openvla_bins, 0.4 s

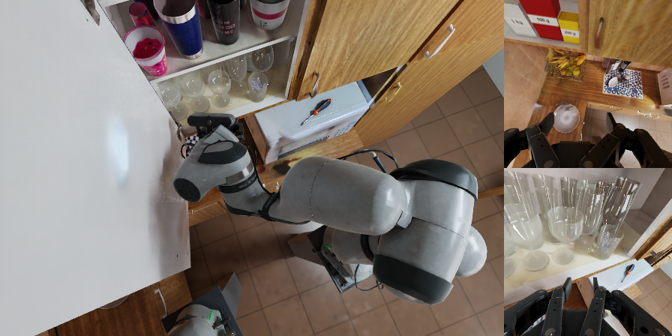R -71 -145 912, 21 -56 80, 98 7 -21, 41. L -547 268 696, -22 -20 95, 87 -49 10, 89. Camera 1497, 0 -25 -97

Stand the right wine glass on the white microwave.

111 139 140 181 94 106 120 128 128 128 128 128 128 255
